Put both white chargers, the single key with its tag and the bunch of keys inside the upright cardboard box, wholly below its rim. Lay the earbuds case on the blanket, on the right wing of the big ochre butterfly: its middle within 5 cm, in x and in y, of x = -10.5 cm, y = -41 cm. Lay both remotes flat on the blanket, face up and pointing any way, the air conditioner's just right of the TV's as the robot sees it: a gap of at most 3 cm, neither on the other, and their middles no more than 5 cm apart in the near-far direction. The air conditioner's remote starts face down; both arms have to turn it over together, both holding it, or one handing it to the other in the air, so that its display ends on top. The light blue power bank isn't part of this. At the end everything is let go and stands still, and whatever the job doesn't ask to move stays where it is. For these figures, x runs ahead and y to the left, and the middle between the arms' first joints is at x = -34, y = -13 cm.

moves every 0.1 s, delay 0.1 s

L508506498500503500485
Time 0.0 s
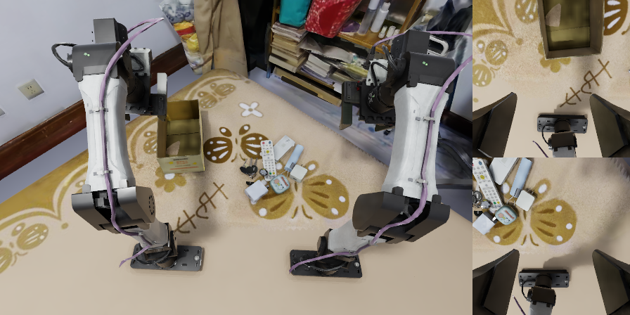C556 R581633365500588548600501497087 L443631370500586550600500499087

L515513497501505500485
L530525493502510499491
L543528491505514499500
L553532491508517499500
L557535494510518498500
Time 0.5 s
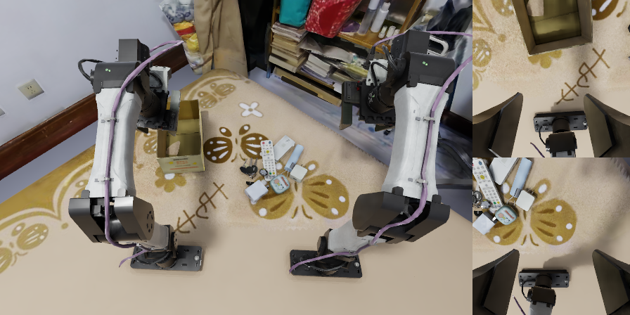C556 R581633365500588548600501497087 L451641366506589545599499489072

L558538496510518498500
L559539499511517497500
L559538501511517497500
L559537501512516496500
L560536502512516495500
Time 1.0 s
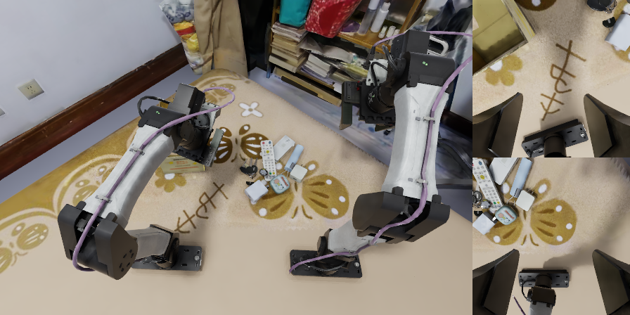C556 R581633365500588548600501497087 L479664358524588541589497455072

L561536502512516495500
L563536503512516494500
L565538504511516494500
L562538505509515494500
L558534505509514494500
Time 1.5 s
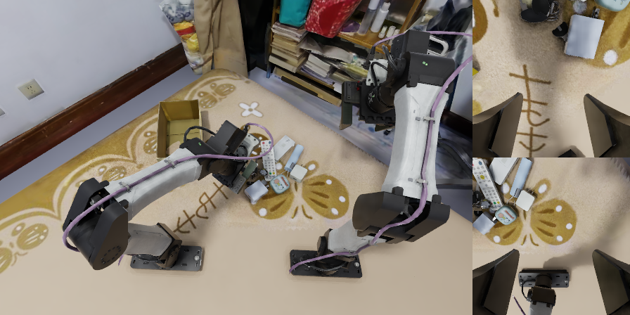C556 R581633365500588548600501497087 L503684352537585537573498431072

L547522507509510493500
L537514508508507494500
L523503509507503495500
L513499509506501496500
L506498507504500498500
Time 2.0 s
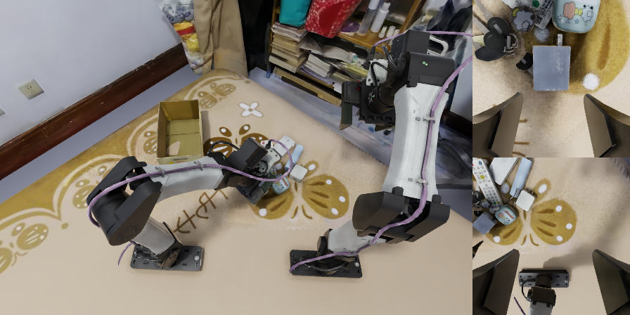C556 R581633365500588548600501497087 L517694351546582535563498422072

L503499505503500499500
L501500503
L501501503
L500501502
hold
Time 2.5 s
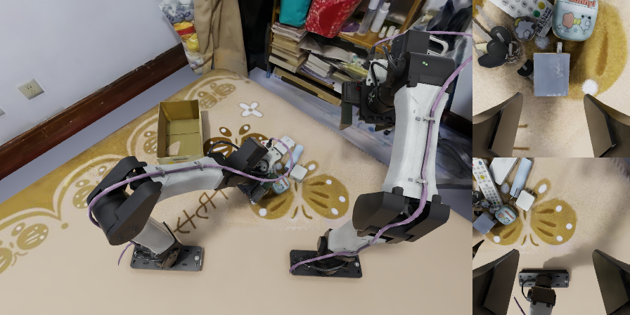C556 R581633365500588548600501497087 L518693352547580537563498422072

hold
hold
hold
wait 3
L501509501
L501518501
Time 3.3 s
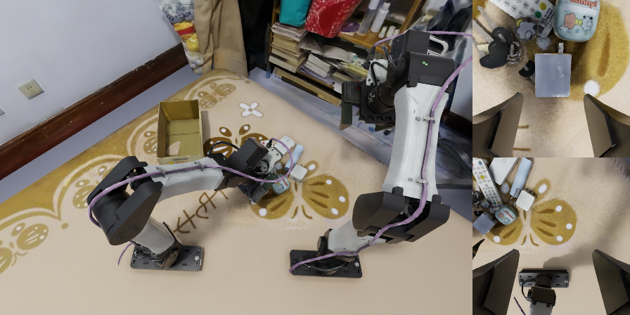C556 R581633365500588548600501497087 L518694353547580538563499422072

L501527502
L502529503
L505523505
L506516507503501497500
L507506507503501496500
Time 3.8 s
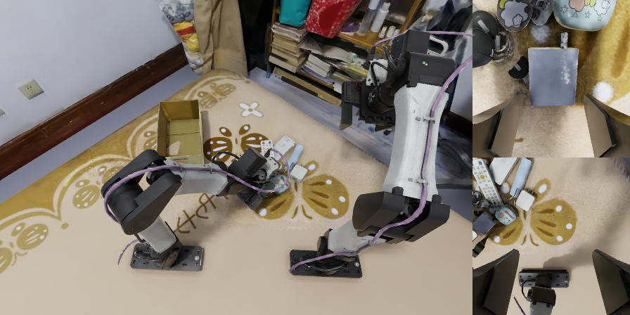C556 R581633365500588548600501497087 L517706351544582535563500422072

L506499507503500496500
L504497505502500497500
L502498503
L501499502
hold
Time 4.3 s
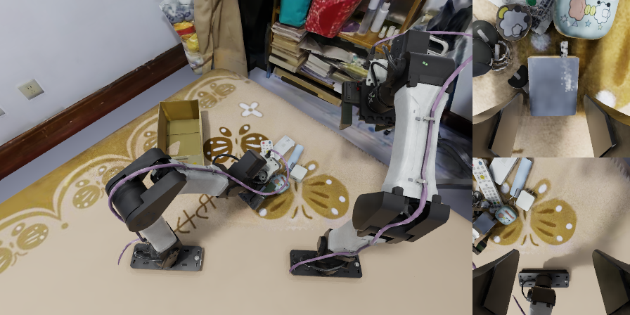C556 R581633365500588548600501497087 L518707353547580537562500422072

hold
hold
hold
L501500499499500500460
L501500499499500500460
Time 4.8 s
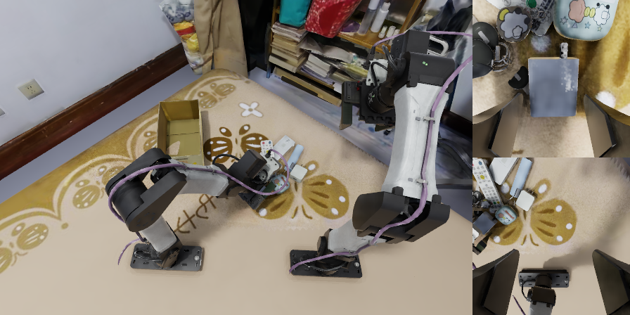C556 R581633365500588548600501497087 L519706353547580538562500422064

L500500499499500500460
L500500500499500500460
L500500500500500500460
L500500499500500500460
L500489500
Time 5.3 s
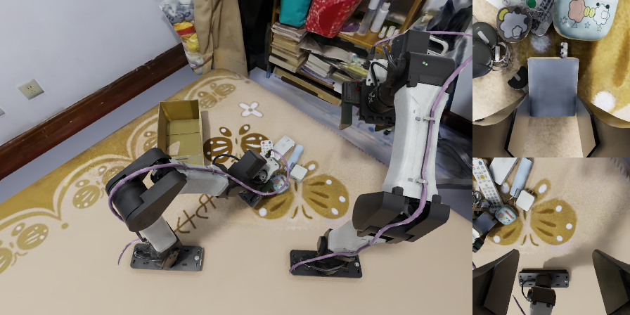C556 R581633365500588548600501497087 L519707353547580538562500422052

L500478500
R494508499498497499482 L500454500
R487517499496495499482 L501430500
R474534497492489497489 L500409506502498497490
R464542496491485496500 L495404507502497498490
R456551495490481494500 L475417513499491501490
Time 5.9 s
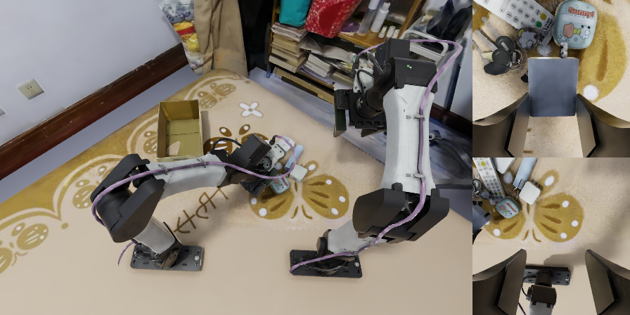C556 R575642364496592540600502506070 L521687355549578539562500422046

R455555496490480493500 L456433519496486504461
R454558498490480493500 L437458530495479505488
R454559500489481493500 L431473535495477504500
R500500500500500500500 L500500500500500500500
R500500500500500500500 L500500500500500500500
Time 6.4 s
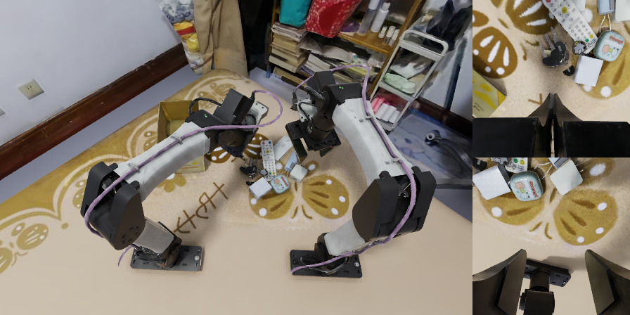C556 R555665361492598520593501536069 L506666370538579549579501439000

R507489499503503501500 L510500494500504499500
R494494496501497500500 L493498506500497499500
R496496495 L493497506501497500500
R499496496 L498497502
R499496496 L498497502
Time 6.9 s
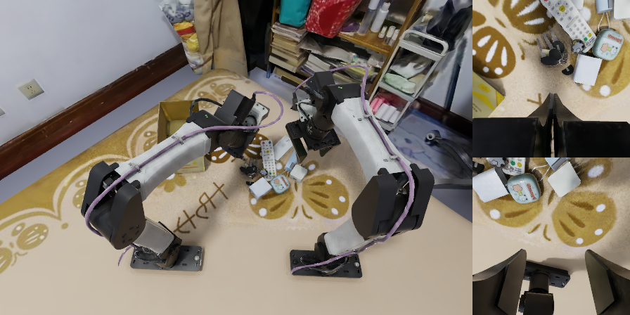C556 R556664362492597521594500534069 L508667368539579547577500436000

R499496496 L498497502
R511494495 L498497502
R523492495 L498497502
R544489494 L499497502
R560486492 L499497502
R554486491 L499497501
R540486492500494501500 L499497501
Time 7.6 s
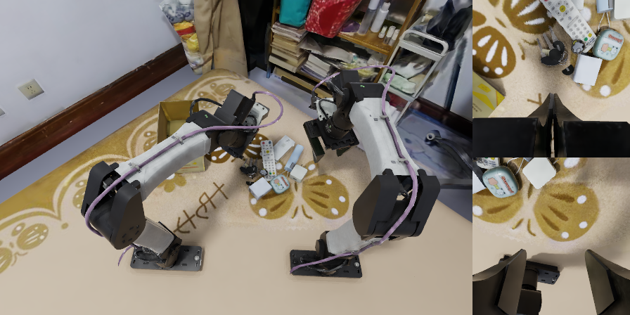C556 R571662362494597522596499530069 L508667368539579547577500436000

R518491493500493501500 L499497501
R505494494499493502500 L499497501
R499496495499495502500 L500498501
R499496495499498502500 L500498501
R500496496 L500498500
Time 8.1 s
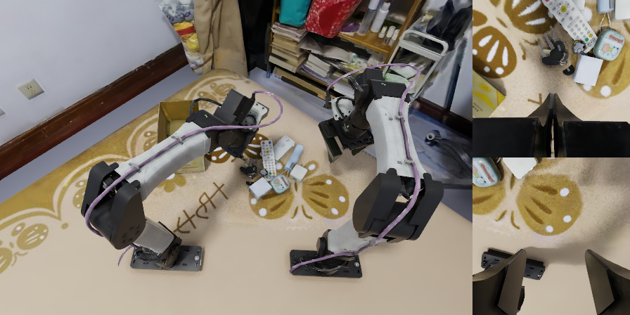C556 R578661361494597523594498534069 L508667369539579548577500436000

R500496496
R500496497
R499497498
R499499498
hold
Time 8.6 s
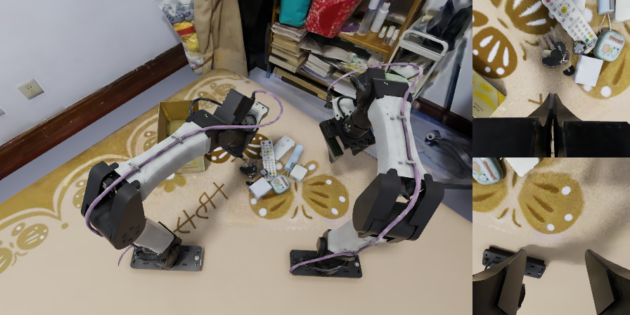C556 R578660360492597522594500535069 L508666369539579548577500437000

hold
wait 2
L506508497500502500540
L511516495500504500540
L524534490499508500540
L534552485499511500533
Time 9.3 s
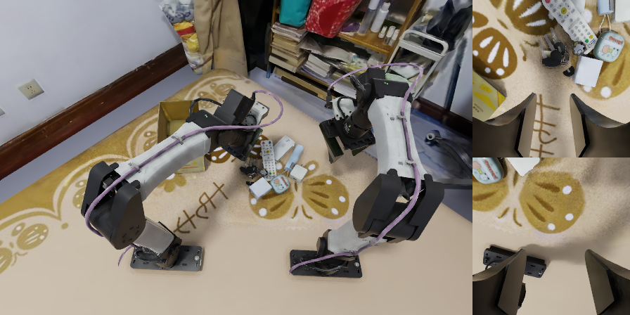C556 R578660360492597522594500535069 L508667369540578548577500436042

L541564482498513501527
L543566484498513500512
L536551491500510499500
L530537494501508497500
L520521498502505497500
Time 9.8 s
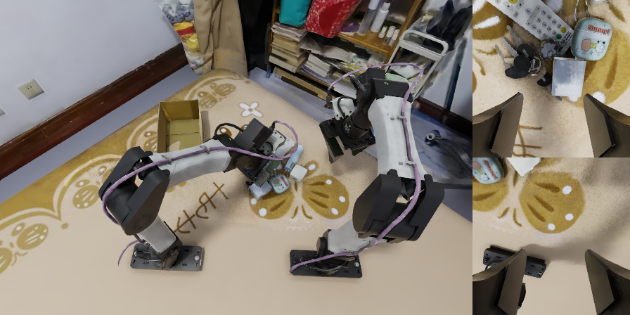C556 R578659360492597522594500535069 L520687362543581539566500425072

L513515498501503497500
L507513496
L504515494
L502516493498502501500
L502517492498502501500
